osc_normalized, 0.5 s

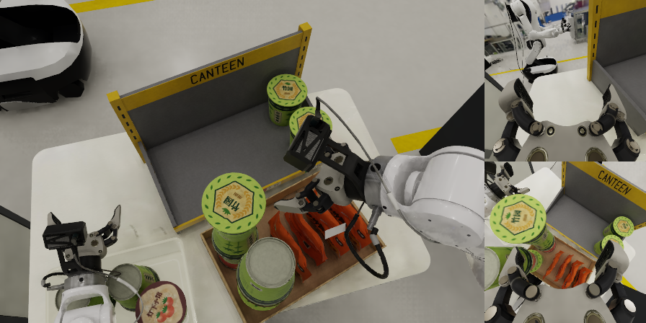R 409 -85 379, 58 56 -59, 71 -70 2, 126. L 533 317 186, 99 -10 2, -10 -98 -17, 126. Camera 196 63 897, 44 -13 -89, -28 -96 0

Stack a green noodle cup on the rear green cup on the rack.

[-0.183, 0.468, 0.128, -0.104, 0.182, 0.136, -1.00, 0.000, 0.000, 0.000, 0.000, 0.000, 0.000, -1.00]
